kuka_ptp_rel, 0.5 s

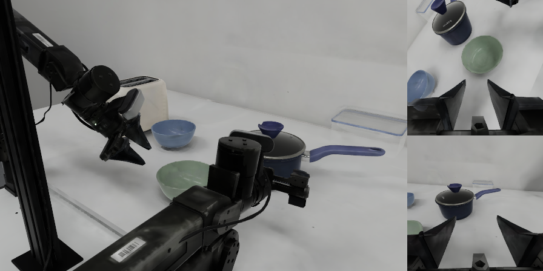R joints 4 -1 1 -10 -1 -4, 241 -285 113, 98 9 -19, 10 -99 4, 88. L joints -76 77 48 -26 -26 -2, 152 -4 101, 52 -40 -75, -82 -48 -32, 48. Camera -300 -555 433, 71 59 -38, 64 -77 0

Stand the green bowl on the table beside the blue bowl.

L: PTP_REL {A1 -0.49, A2 10.33, A3 12.43, A4 -7.40, A5 5.77, A6 4.18}
L: GRIP(45.9)
